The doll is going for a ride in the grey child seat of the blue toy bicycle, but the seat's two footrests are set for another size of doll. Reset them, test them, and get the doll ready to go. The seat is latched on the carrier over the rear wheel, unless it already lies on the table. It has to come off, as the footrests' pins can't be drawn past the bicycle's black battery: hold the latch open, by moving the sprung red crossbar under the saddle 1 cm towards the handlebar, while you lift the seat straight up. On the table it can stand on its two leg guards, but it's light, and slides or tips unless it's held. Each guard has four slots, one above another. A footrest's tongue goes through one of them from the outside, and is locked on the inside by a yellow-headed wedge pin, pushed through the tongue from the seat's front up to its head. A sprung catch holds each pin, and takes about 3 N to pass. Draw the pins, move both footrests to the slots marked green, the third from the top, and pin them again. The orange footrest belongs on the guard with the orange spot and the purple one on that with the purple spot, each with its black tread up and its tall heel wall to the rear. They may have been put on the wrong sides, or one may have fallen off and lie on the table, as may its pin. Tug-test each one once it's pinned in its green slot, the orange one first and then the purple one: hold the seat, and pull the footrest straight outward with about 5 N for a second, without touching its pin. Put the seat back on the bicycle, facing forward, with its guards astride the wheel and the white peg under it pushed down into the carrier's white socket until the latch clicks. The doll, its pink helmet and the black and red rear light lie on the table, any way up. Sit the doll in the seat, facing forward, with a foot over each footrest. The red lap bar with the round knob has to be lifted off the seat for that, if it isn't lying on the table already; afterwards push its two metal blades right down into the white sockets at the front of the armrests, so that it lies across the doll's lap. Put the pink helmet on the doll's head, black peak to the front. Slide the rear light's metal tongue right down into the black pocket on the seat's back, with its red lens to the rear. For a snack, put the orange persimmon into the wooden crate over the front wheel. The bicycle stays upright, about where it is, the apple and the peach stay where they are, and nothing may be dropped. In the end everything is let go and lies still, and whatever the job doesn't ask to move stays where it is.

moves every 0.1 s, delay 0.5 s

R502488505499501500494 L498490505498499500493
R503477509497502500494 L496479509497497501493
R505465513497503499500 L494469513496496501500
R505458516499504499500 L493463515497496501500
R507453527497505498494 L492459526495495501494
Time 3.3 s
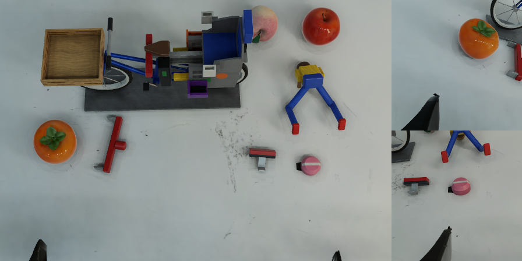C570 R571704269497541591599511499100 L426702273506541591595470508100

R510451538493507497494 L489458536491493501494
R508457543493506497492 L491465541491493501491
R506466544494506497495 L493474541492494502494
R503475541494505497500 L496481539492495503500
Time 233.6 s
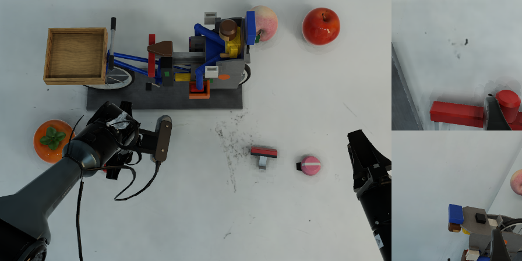C570 R561673309478514597529595492031 L464730325489598519483517403025

L498503500
L498502500
hold
hold
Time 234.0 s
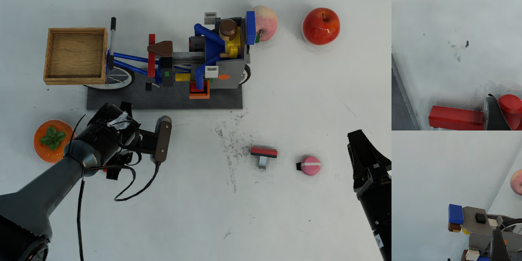C570 R561673309478514597529595492031 L464731325489598519483517403025

hold
hold
L500500500500500500483
L500500500500500500483
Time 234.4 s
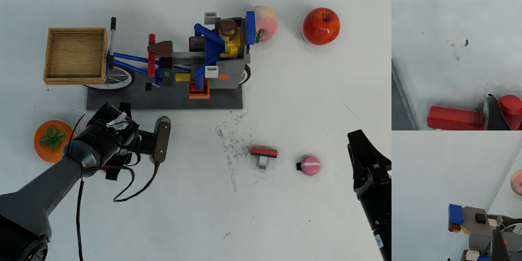C570 R561673309478514597529595492031 L463732325490598519483517403025

L500500500500500500491
L500500500500500500491
L500500500500500500491
hold
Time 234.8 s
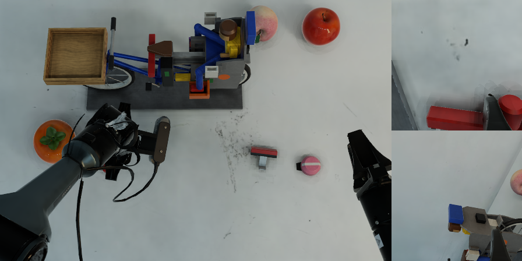C570 R561673309478514597529595492031 L463732325490598519483517403021

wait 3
L502486499
L504472499500500499490
L511459496500499494490
L519450495501498490490
L527447491500498486490
L531447487500499485490
L534445486499499482490
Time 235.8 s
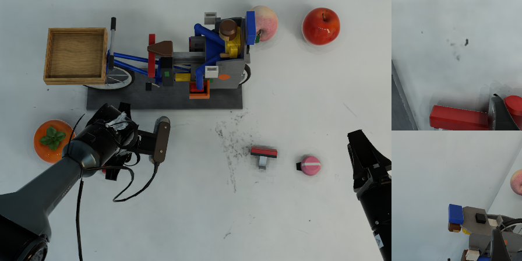C570 R561673309478514597529595492031 L463731325489598519484517403017

L538444486498500480490
L540446491498500477490
L540448495498499476490
L538451501498498475490
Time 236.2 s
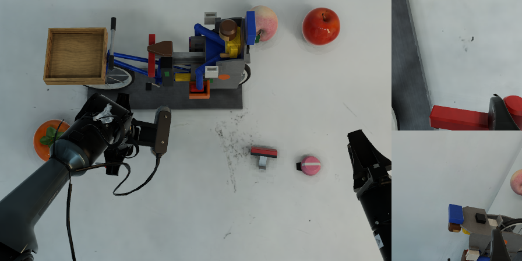C570 R561673309478514597529595492031 L468716324500598519489519402017

L535453506499498475490
L532454510499498475490
L531456513499498475490
L529458516499498475490
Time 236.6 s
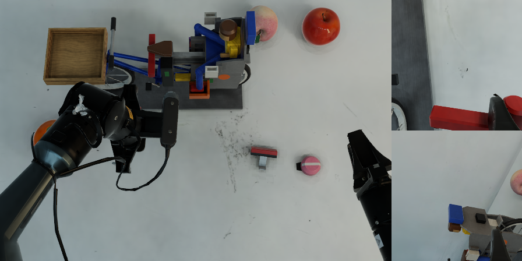C570 R561673309478514597529595492031 L478703321518597516494518402017

L527460518499498476490
L525460520499499476490
L523459521500499475490
L521459522500500475490
